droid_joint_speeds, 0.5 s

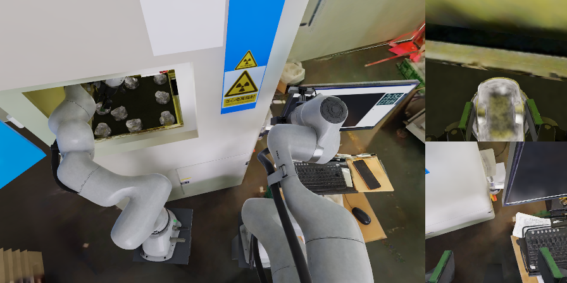R joints -2 -63 -7 -162 -3 127 -6, 349 -279 626, 46 1 -89, 3 -100 0, 86. L joints -112 -74 104 -82 102 75 -125, 583 632 365, -31 55 -78, 88 47 -2, 57. Camera -154 7 1365, 48 0 -88, 5 -100 2

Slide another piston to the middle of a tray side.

[0.00, 0.00, 0.00, 0.00, 0.00, 0.00, 0.00, 0.00, 0.01, -0.01, -0.01, -0.01, 0.01, 0.00, -0.02, 0.81]
